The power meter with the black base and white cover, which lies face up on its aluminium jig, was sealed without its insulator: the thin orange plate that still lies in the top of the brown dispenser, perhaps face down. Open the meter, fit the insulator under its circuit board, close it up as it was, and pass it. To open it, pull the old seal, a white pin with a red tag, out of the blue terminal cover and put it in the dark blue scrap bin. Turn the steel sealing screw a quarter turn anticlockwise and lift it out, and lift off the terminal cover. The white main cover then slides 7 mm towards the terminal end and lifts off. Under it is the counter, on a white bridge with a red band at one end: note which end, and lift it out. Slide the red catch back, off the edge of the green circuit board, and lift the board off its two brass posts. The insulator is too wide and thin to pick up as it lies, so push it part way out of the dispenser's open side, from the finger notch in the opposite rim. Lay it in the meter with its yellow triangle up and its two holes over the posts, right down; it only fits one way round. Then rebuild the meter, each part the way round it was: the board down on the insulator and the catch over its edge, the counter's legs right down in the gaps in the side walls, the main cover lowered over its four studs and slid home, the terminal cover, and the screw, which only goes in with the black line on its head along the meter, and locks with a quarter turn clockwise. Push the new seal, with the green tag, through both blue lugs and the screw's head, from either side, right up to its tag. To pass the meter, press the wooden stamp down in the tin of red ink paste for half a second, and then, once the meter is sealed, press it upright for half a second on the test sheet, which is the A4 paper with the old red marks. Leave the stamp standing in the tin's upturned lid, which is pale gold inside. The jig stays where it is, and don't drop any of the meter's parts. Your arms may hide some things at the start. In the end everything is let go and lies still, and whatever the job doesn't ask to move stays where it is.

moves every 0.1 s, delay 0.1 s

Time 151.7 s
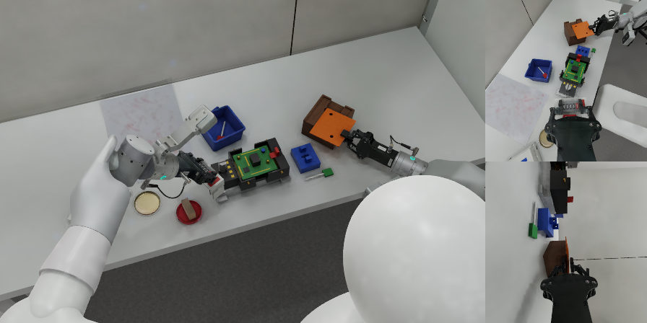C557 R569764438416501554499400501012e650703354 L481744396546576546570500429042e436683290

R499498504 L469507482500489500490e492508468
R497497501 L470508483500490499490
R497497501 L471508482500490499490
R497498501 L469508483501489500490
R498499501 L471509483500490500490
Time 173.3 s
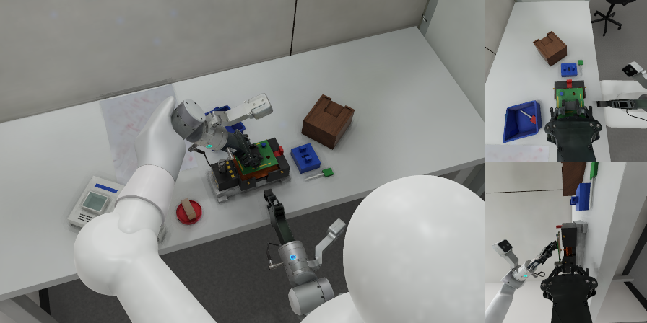C557 R520765395467499595500600501011e614751305 L513754415561576523535500406026e461685325

L500502498
L500502499
L498501500
hold
hold
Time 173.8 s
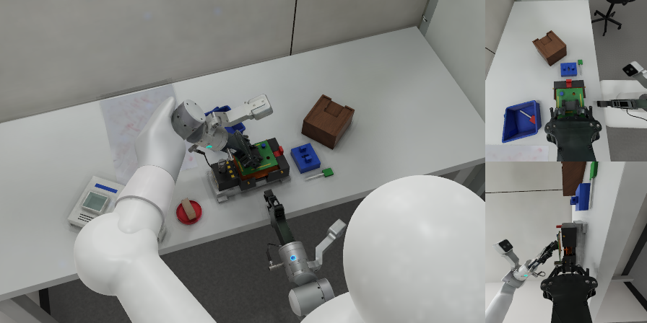C557 R520765395468500595499600500011e614751304 L513755414561576523535500406026e461685325

hold
L500502499
L499503499
L500505499
L500506500
L500507500
L500507501
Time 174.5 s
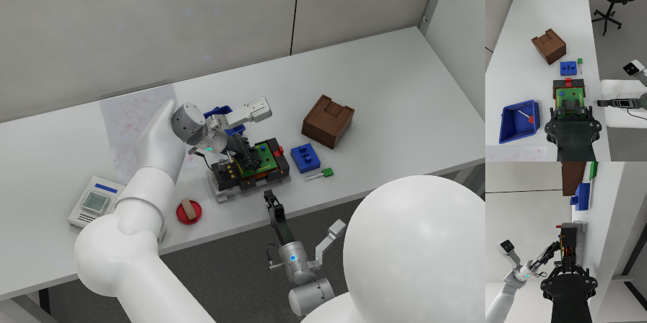C557 R520765395468500595499600500011e614751304 L512757414561576523535499406026e461686325

L502507501
L502508500
L500505500
L500503500
hold
